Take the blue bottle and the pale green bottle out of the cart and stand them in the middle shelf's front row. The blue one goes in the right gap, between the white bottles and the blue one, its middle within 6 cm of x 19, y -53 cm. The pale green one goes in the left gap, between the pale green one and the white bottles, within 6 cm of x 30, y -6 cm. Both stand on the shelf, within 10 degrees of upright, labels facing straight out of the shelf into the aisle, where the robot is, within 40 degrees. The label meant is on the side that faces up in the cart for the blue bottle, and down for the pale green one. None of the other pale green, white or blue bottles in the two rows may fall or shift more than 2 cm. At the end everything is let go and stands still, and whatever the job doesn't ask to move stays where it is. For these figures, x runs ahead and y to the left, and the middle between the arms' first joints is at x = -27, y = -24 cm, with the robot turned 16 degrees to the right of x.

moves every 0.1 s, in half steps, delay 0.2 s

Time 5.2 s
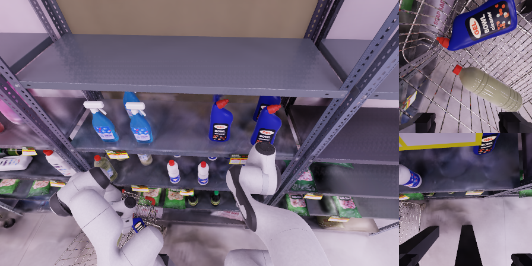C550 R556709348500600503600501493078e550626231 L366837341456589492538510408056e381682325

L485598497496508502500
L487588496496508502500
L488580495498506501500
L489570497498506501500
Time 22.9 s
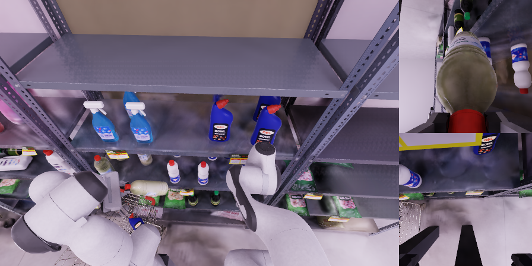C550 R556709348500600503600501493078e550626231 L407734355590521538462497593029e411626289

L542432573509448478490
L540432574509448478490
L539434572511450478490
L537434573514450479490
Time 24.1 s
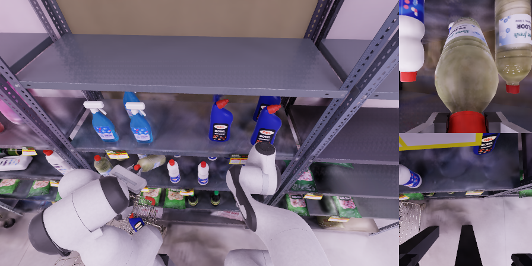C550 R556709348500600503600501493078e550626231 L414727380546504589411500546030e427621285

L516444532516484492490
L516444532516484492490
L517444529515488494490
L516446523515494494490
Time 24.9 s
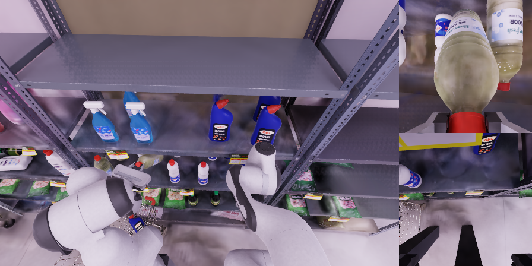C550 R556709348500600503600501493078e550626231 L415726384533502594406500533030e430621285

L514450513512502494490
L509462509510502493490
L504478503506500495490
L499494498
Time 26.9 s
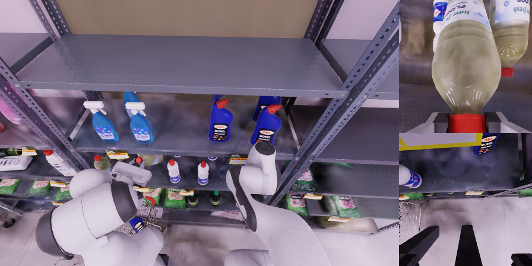C550 R556709348500600503600501493078e550626231 L417719386533495594406501533030e433620283

hold
hold
hold
hold
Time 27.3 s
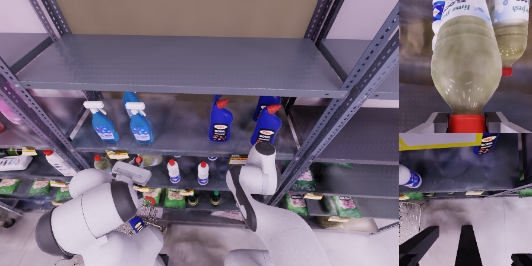C550 R556709348500600503600501493078e550626231 L416719386533495594406501533030e433620283

hold
hold
hold
hold
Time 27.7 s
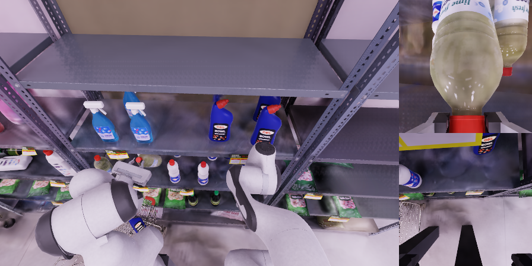C550 R556709348500600503600501493078e550626231 L416719386533495594405500533029e433620283

hold
hold
hold
hold
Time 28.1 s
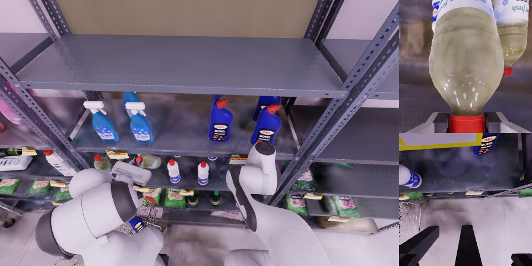C550 R556709348500600503600501493078e550626231 L417719386533495594406500533029e433620283

hold
hold
hold
hold
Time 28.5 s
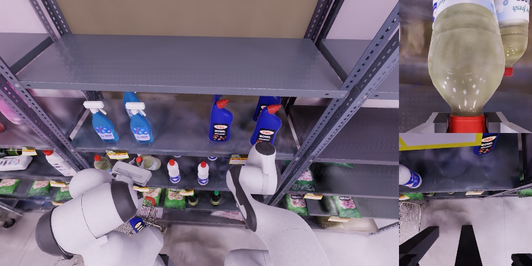C550 R556709348500600503600501493078e550626231 L417719386533495594406500533029e433620283

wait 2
L505504504490500503490
L506508508482500505490
L510514515471500508490
L514512522463500512490
L517506525459502512490
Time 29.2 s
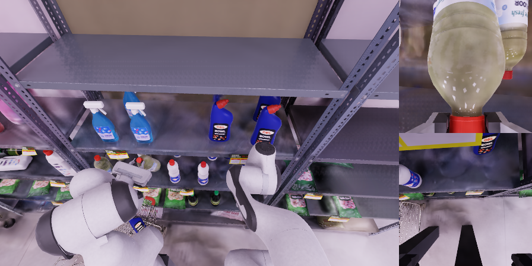C550 R556709348500600503600501493078e550626231 L417722386533501594406500533029e434620283

L521500528457502513490
L520498526457500513490
L517498525459498512490
L515500520463498512490
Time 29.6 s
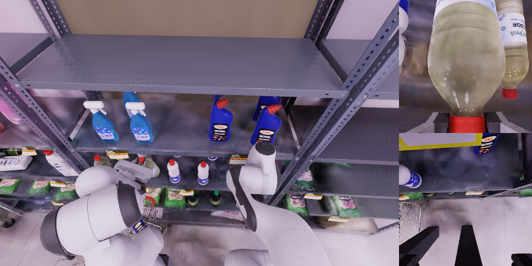C550 R556709348500600503600501493078e550626231 L418725389534519592406500534029e436620282

L511502517467496510490
L506500512475496508490
L503502510480496506490
L501508506485496506490
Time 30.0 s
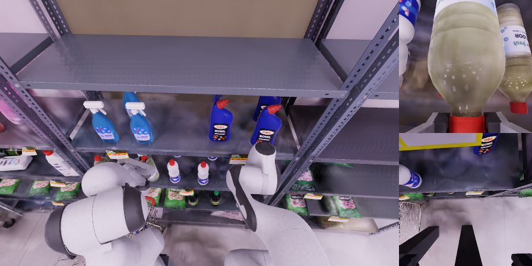C550 R556709348500600503600501493078e550626231 L421726392533535587406501535029e439620281

L501512506485494506490
L501516506487494505490
L502512508488496504490
L502508508490496503490
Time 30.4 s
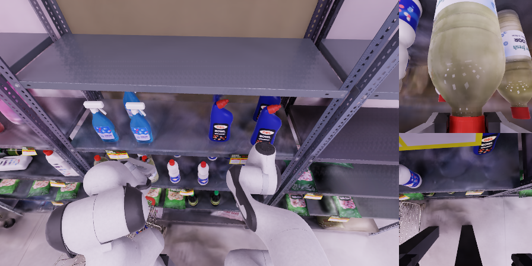C550 R556709348500600503600501493078e550626231 L421727393532540586406500535029e439620281

L501504506490496503490
L500504504490496503490
L502504504490496503490
L502504504490496503490
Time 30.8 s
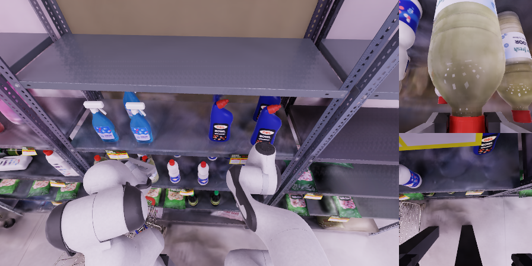C550 R556709348500600503600501493078e550626231 L421728393532541585406501535029e439620282

L501506502492496502490
L498506501494496501490
L496506497
L495506496
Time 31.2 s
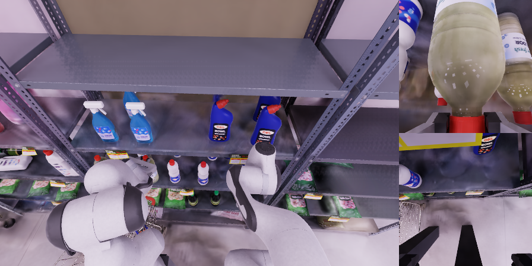C550 R556709348500600503600501493078e550626231 L422728394531543585406501534029e439620282

L497506495
L497506495
L497506495
L498506496498500501540
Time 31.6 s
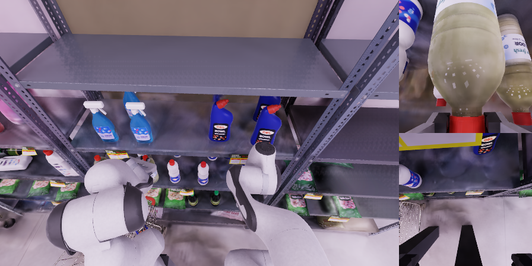C550 R556709348500600503600501493078e550626231 L421728394531544584406501534029e439620282

L498506496498500501540
L498506496498500501540
L501508493498500501521
L503510492
L503510492
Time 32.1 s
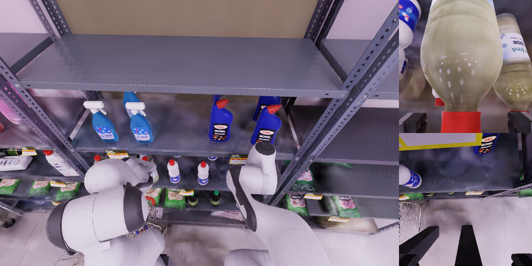C550 R556709348500600503600501493078e550626231 L421727394530544585406501533073e439620282

L503508492
L504508494
L502506495
L503504496
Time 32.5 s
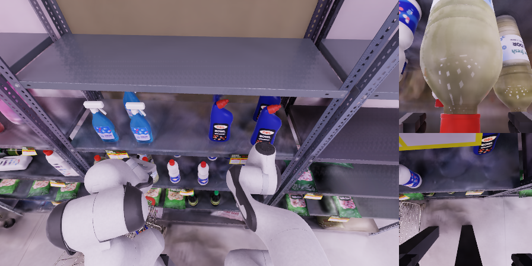C550 R556709348500600503600501493078e550626231 L421728394530545584406501533073e439620282

L492500471
L482498444
L481496445
L475496430
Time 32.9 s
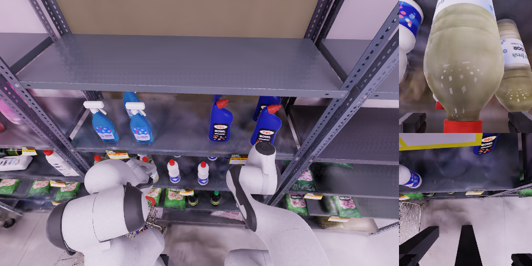C550 R556709348500600503600501493078e550626231 L421729392530546584405501533073e439620282

L471498421504502498500
L465504410
L473500431503500496500
L477518442501500493500
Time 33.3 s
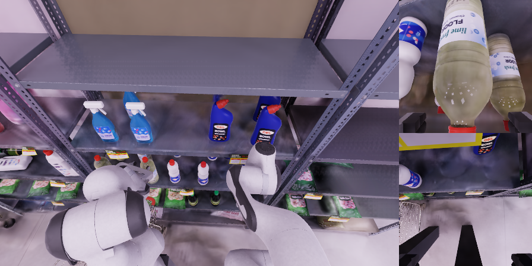C550 R556709348500600503600501493078e550626231 L417731383529547583405501532073e441619278

L478538453497502490500
L472558454495502489500
L474550466497502490500
L475564477497502490500
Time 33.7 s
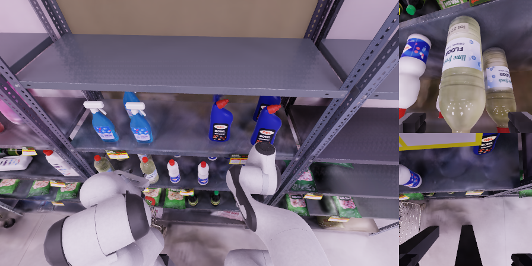C550 R556709348500600503600501493078e550626231 L413736373529549582405504531073e441619276

L475576486495504491500
L471588488494504492500
L474574498496504493500
L472578503496504493500
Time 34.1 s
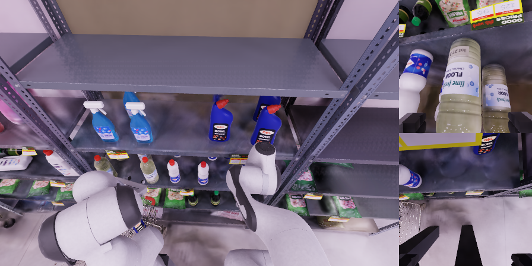C550 R556709348500600503600501493078e550626231 L410745368530551581405508530073e435620281

L470584507496504493500
L467594506495504494500
L470578507497504495500
L470584507496504497500
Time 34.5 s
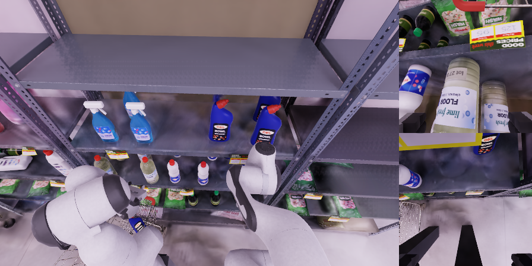C550 R556709348500600503600501493078e550626231 L408755366532554578405512530073e425623289

L467590506495504498500
L466600504493504499500
L469584505493504499500
L469588505493504499500e428562562
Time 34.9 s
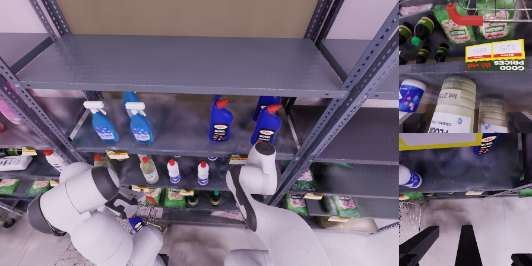C550 R556709348500600503600501493078e550626231 L405768365533557575406515530073e413629299

L466592504492504502500
L466602504490504503500
L474586507492506502500
L474590507492506502500
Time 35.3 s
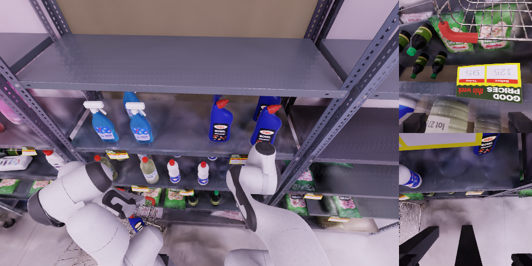C550 R556709348500600503600501493078e550626231 L401779364533560573406516530073e404636306

L472596507491508505500
L469604505489508505500
L474586507493508504500
L474590507493508504500
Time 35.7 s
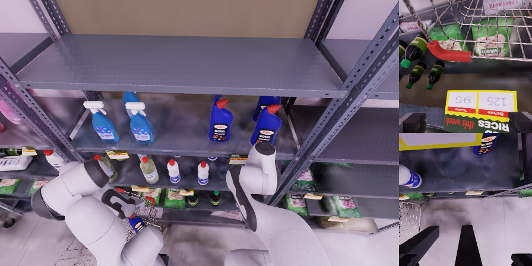C550 R556709348500600503600501493078e550626231 L398791363533564569406517530073e397644312

L471596506491508505500
L469604505490510507500
L474588507492508506500
L473592505492510506500
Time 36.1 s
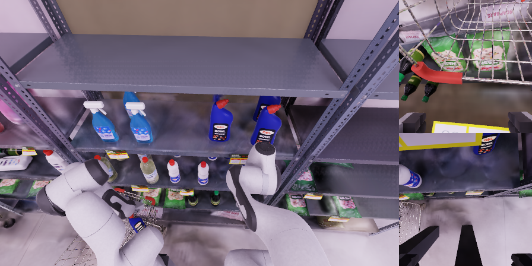C550 R556709348500600503600501493078e550626231 L396801363534567566406517531073e392652317

L472596503490510507500
L467604501488510508500
L473586505492510506500
L472590503492510506500
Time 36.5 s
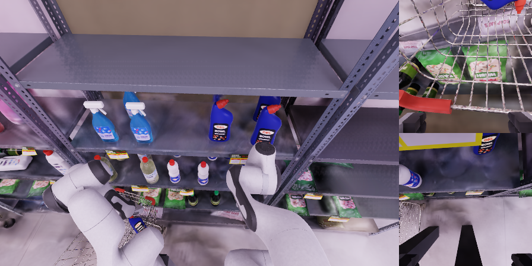C550 R556709348500600503600501493078e550626231 L393813362534572561407516533073e389662322

L471596501490512507500
L468604499489512510500e499594541
L474588502492510506500
L475592499490512507500
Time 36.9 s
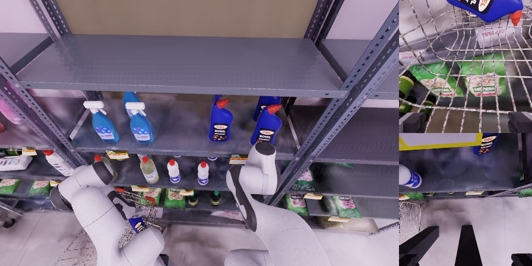C550 R556709348500600503600501493078e550626231 L389826360533576555408515536073e387673327

L474596498488512508500
L469604496488512508500
L473588500490510507500
L471592497490510507500
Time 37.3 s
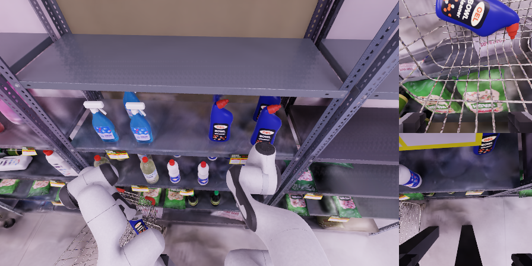C550 R556709348500600503600501493078e550626231 L387836359533580550409513539073e387682331

L471592497488510508500
L470592495488510508500
L474582498490510507500
L477574498491508505500
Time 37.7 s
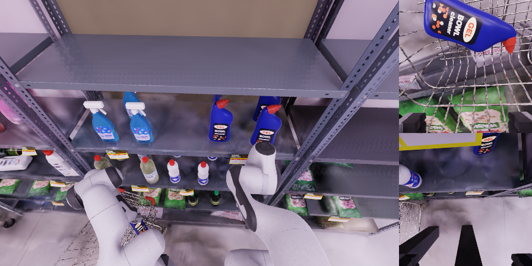C550 R556709348500600503600501493078e550626231 L383848357532584543411511543073e388693334

L480564501491506505500
L481554503493506504500
L484546504495504503500
L484540504495504503500
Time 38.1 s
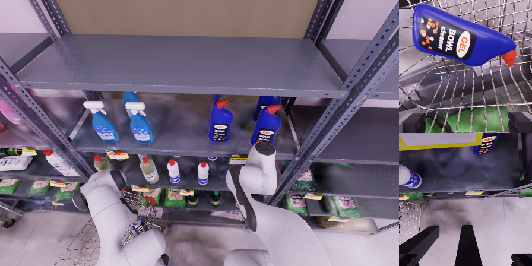C550 R556709348500600503600501493078e550626231 L381856355531587539412511546073e389701335

L486536503495502503500
L486534503
L487532502496502502500
L487530502496502500500
